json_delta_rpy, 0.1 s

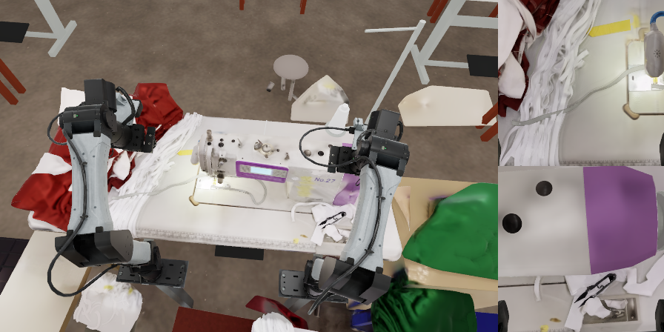R 263 -297 299, 48 -2 -88, -6 -100 -1, 91. L 273 292 313, 47 0 -88, -1 -100 -1, 98. Camera -190 -45 964, 54 3 -84, 8 -100 2

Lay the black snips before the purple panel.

{"right": {"position": {"x": -12.0, "y": -2.3, "z": -16.1}, "rotation": {"roll": -0.3, "pitch": -1.4, "yaw": -6.1}, "grip": 0.68}}
